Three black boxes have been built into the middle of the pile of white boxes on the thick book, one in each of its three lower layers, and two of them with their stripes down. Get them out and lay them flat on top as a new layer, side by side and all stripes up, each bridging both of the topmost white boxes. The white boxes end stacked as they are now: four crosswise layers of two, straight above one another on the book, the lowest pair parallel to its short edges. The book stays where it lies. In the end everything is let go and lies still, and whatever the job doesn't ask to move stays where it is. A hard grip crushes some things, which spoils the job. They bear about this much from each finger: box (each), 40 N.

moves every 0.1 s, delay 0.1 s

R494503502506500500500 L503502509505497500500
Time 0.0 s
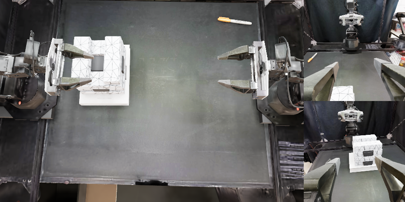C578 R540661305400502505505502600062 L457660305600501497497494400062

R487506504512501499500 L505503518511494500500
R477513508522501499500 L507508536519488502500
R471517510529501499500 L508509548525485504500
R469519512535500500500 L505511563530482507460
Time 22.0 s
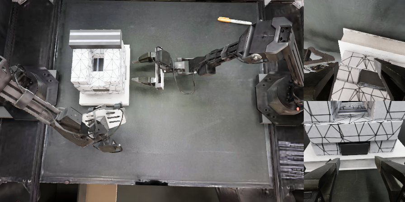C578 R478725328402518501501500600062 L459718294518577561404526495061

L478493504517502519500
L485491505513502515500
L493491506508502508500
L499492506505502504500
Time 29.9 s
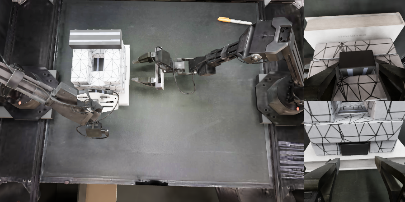C578 R478725328402518501501500600062 L450715305501586552400500501054

L500500500500500500490
L502500497
L504501495500501500490
L504501491
L504500486
L504499479
L504500473
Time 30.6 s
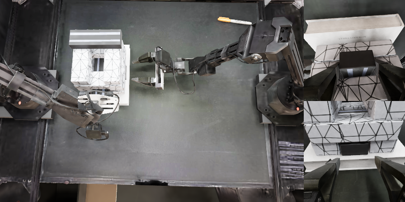C578 R478725328402518501501500600062 L450716303501585552400500502054

L503500468
L503500466
L503500464
L503499464
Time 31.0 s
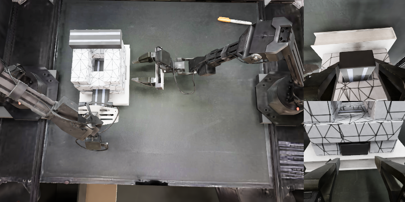C578 R478725328402518501501500600062 L450716294501585552400500502054

L503499464
L503499464
L503499464
L502499463
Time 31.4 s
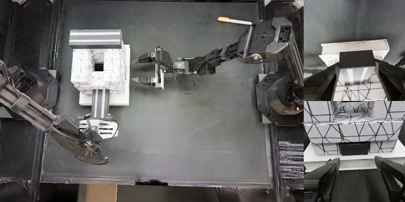C578 R478725328402518501501500600062 L450716283501585553400500502054

L503499463
L502499463
L502499463
L502499463
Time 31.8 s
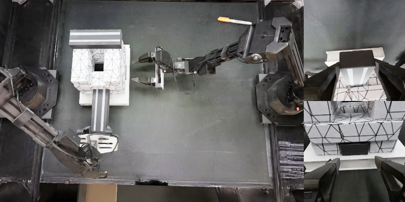C578 R478725328402518501501500600062 L450716272501585553400500502054

L502499463
L502498464499498499490
L508484473501487500490
L513471481503476501490
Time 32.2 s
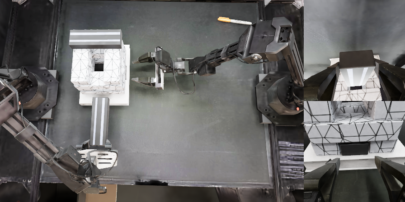C578 R478725328402518501501500600062 L450716261500585553400500500054

L517452499503466501490
L520439514503461501490
L523436533501458500490
L523439545500457499490
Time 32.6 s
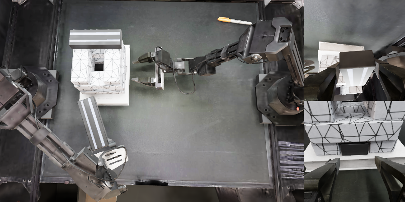C578 R478725328402518501501500600062 L455701260477582552408499461054

L523448556499457498490
L522452562498457496490
L518461567498458495490
L516468571498458494490
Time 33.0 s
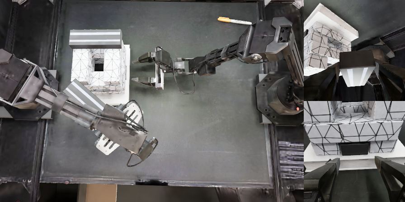C578 R478725328402518501501500600062 L463687279454582534440500420054

L511476566499462494490
L508482562499466494490
L505488548499473495490
L503491539500478495490
